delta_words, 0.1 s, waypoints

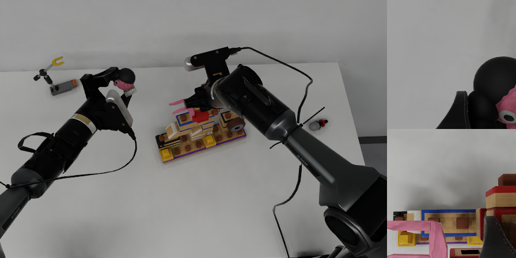R 42 629 383, -16 87 46, 95 0 32, 31. L -167 612 404, 39 25 88, 27 89 -37, 68. Camera 853, 0 90 43, 100 -1 0

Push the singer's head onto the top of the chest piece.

R up 4 away 2 tipaway 1 close 12 L left 1 up 14 near 16 tipaway 5 cw 1 close 12
